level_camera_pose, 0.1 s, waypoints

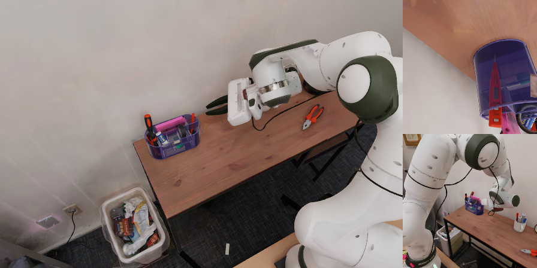R 32 874 655, -86 50 1, -7 -10 -99, 28. Camera 1031, 0 85 53, 100 0 0
R508719414414550501493490401028

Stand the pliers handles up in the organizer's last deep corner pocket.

R523719415421561500501501400035
